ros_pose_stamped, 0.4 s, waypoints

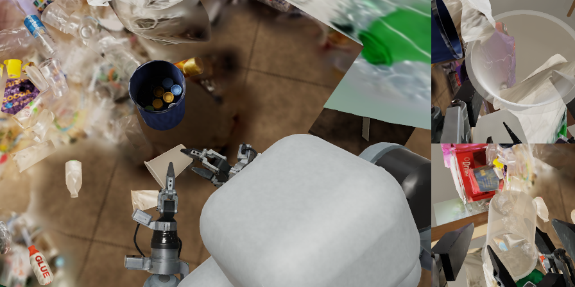R 339 -72 281, 84 37 -39, -41 -4 -91, 79. L 359 -28 270, 72 -65 23, -31 -1 95, 66. Camera 23 107 1484, 24 -20 -95, -64 -77 0
right_pose: {position: {x: 0.3392, y: -0.0718, z: 0.2813}, orientation: {x: -0.668, y: 0.499, z: -0.270, w: 0.481}}
right_gripper: {position: 0.0789}
left_pose: {position: {x: 0.3594, y: -0.0277, z: 0.2705}, orientation: {x: 0.589, y: 0.190, z: 0.394, w: 0.679}}
left_gripper: {position: 0.0662}

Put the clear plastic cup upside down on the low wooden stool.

right_pose: {position: {x: 0.3601, y: -0.0600, z: 0.2686}, orientation: {x: -0.657, y: 0.512, z: -0.263, w: 0.487}}
right_gripper: {position: 0.0734}
left_pose: {position: {x: 0.3594, y: -0.0288, z: 0.2710}, orientation: {x: 0.589, y: 0.192, z: 0.393, w: 0.679}}
left_gripper: {position: 0.0634}
